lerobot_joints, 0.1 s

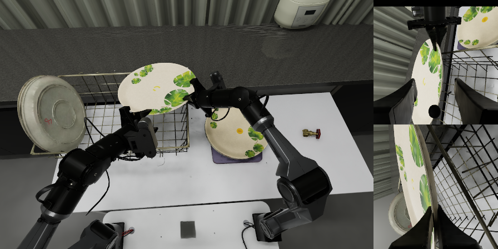R joints 22 98 -93 40 48 50, 411 -18 293, 45 68 -57, -46 -38 -81, 3. L joints -34 64 -74 -1 43 62, 280 96 374, 72 -51 -47, -61 -16 -78, 53. Camera 4 5 865, 47 -3 -88, -6 -100 0
{"right_j1.pos": 22.3, "right_j2.pos": 98.0, "right_j3.pos": -92.5, "right_j4.pos": 40.0, "right_j5.pos": 47.9, "right_j6.pos": 49.7, "right_grip.pos": 3, "left_j1.pos": -34.2, "left_j2.pos": 63.9, "left_j3.pos": -74.0, "left_j4.pos": -1.4, "left_j5.pos": 42.9, "left_j6.pos": 62.0, "left_grip.pos": 53}

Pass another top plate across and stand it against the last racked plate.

{"right_j1.pos": 22.7, "right_j2.pos": 97.0, "right_j3.pos": -95.4, "right_j4.pos": 42.9, "right_j5.pos": 47.4, "right_j6.pos": 49.6, "right_grip.pos": 0, "left_j1.pos": -36.1, "left_j2.pos": 65.1, "left_j3.pos": -73.2, "left_j4.pos": 5.8, "left_j5.pos": 38.2, "left_j6.pos": 60.1, "left_grip.pos": 54}
